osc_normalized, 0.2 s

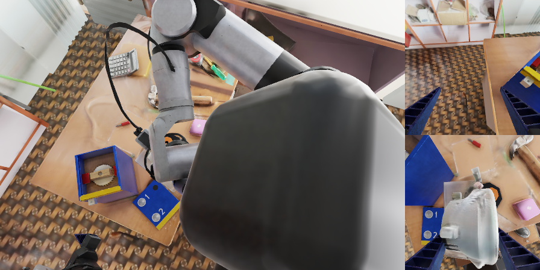R 286 -102 187, 39 -15 -91, -37 -93 -1, 73. L 443 222 226, 80 -12 -58, -14 -99 0, 103. Camera 131 17 889, 9 -31 -95, -96 -29 0

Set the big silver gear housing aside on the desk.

[0.070, -0.163, -0.013, -0.009, -0.001, 0.044, 0.39, 0.000, 0.000, 0.000, 0.000, 0.000, 0.000, -1.00]
